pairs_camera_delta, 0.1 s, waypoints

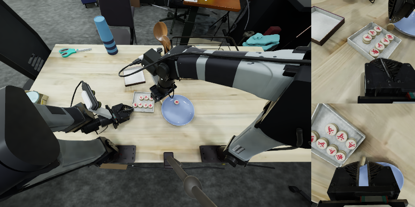R 23 -34 533, -9 31 95, 79 -56 26, 18. L -123 28 525, 77 -32 56, 60 67 -43, 0. Camera 525, 2 -40 -92

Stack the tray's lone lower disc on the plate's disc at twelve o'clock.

R: position x=+0 y=+1 z=+1 rotation rx=-0.5 ry=-0.2 rz=-0.1 grip=-1 | L: position x=-1 y=+4 z=+3 rotation rx=-1.1 ry=-1.1 rz=+1.2
